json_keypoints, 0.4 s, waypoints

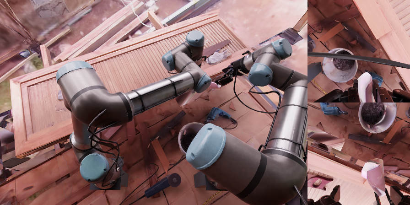R 441 -297 762, 25 42 -87, -82 57 4, 88. L 454 -167 693, -2 -14 -99, 99 -14 0, 28. Camera -109 33 1491, 48 2 -88, 0 -100 -2
{"right": {"points": [411.3, -347.8, 867.0, 485.4, -328.2, 760.2, 397.3, -266.7, 764.4]}, "left": {"points": [456.0, -151.0, 811.8, 477.3, -170.6, 693.0, 430.0, -163.9, 693.0]}}

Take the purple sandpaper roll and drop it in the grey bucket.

{"right": {"points": [436.2, -312.2, 790.2, 500.8, -251.7, 693.0, 394.9, -232.5, 694.1]}, "left": {"points": [456.0, -150.6, 812.1, 463.6, -168.5, 693.3, 443.8, -165.7, 693.3]}}
